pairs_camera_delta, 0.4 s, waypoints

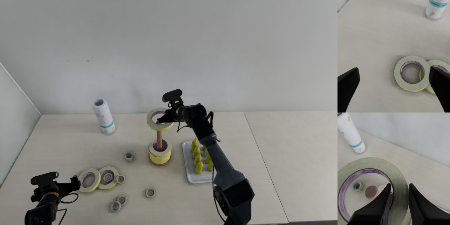R 6 3 799, -36 -3 93, 88 -34 33, 25. L -445 290 752, -30 -9 95, 94 -22 27, 99. Camera 963, 2 -66 -75

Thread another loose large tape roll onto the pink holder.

R: position x=-1 y=+3 z=+6 rotation rx=+0.2 ry=-1.8 rz=-1.8 grip=-25 | L: position x=+0 y=+0 z=+0 rotation rx=+0.0 ry=-0.1 rz=+0.0 grip=+1
